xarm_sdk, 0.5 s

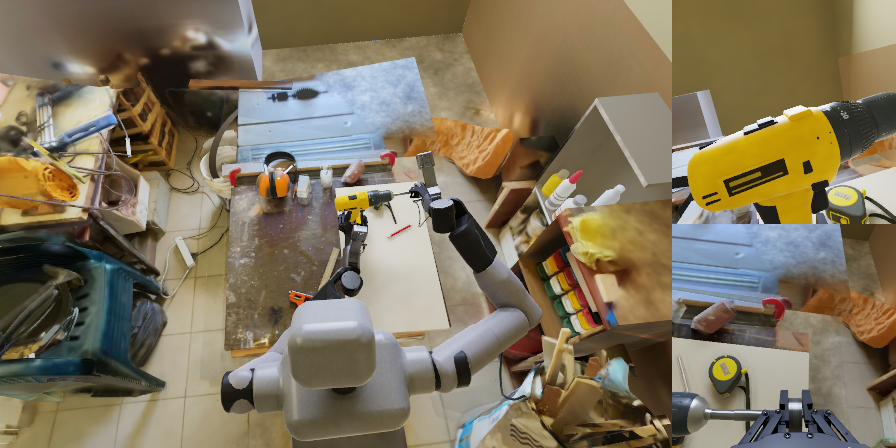R 572 -302 227, 78 -1 -62, 5 -99 9, 12. L 554 -86 118, 99 -14 -6, -15 -97 -17, 55. Camera -110 5 1260, 48 -2 -87, -9 -100 -3
right.set_servo_cartesian([572.0, -301.5, 226.7, 172.0, -50.9, 9.3])
right.set_gripper_position(141)
left.set_servo_cartesian([554.1, -85.6, 118.2, -110.3, -79.4, -78.1])
left.set_gripper_position(660)

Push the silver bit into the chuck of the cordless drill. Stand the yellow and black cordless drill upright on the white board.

right.set_servo_cartesian([571.5, -297.3, 227.9, 171.6, -51.0, 9.5])
right.set_gripper_position(0)
left.set_gripper_position(159)
